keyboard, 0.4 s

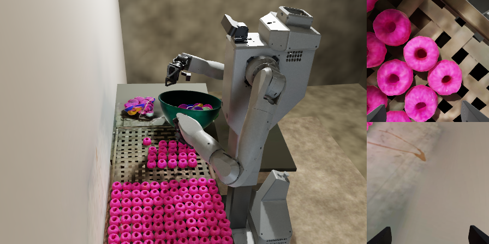R -87 899 1726, -37 16 -92, 12 -97 -22, 63. L 29 1205 1531, 20 95 23, 74 1 -68, 60. Camera 1332, 0 56 83, 100 0 0

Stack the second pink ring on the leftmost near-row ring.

R> a4 r2 s17 i1 j1 x1 L> d3 f14 w9 k1 e1 x1
